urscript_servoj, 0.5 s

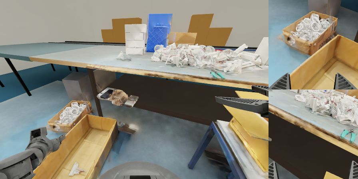R joints -103 -34 124 -167 128 -66 -16, 326 -332 806, 93 1 -36, 12 -95 28, 119. L joints 87 16 -33 -143 -57 56 37, 405 497 438, 69 37 -62, 47 -88 0, 74. Base. Camera 37 25 991, 87 0 -50, 0 -100 0
servoj([-1.8003, -0.5991, 2.1567, -2.9087, 2.2353, -1.1595, -0.2843]) # right
rq_move(2) # right
servoj([1.5143, 0.2709, -0.5792, -2.4918, -0.9906, 0.9829, 0.6477]) # left
rq_move(97) # left
set_base([0.000, 0.000, 0.0000])

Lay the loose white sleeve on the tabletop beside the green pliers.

rq_move(96) # left
set_base([0.024, -0.004, 0.0242])
